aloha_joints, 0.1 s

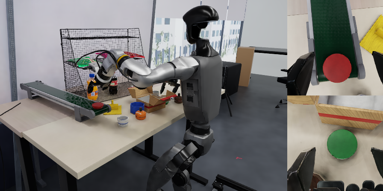R joints -27 -65 26 -11 22 19 71, 235 -121 56, -1 65 -76, 100 -1 -2, 70. L joints -40 80 -8 8 -76 73 -5, 341 299 153, 64 -8 -76, -13 -99 0, 69. Camera -401 902 443, 59 -75 -32, -78 -62 1
[-0.704, 1.405, -0.137, 0.133, -1.331, 1.268, -0.094, 0.85, -0.474, -1.128, 0.462, -0.185, 0.384, 0.333, 1.243, 0.86]

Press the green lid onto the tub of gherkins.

[-0.333, 1.447, 0.220, -0.012, -1.637, 1.283, 0.214, 0.87, -0.479, -1.130, 0.457, -0.182, 0.381, 0.327, 1.237, 0.86]
